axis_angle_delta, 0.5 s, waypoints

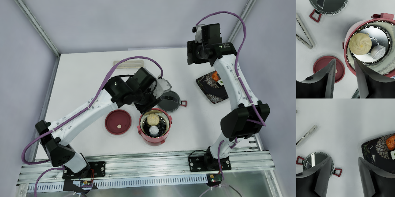R 450 -251 252, 69 9 -72, 12 -99 -1, 51. L 227 -15 215, 23 -47 -85, -90 -43 -1, 35. Camera -86 -7 876, 47 -2 -88, -5 -100 -1

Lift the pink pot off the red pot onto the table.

right position: 0.0 0.0 0.0; rotation: 0.12 -0.99 0.06 0.1; gripper: 5.2
left position: -0.1 0.0 -0.8; rotation: 0.97 0.25 0.03 0.9; gripper: 3.6
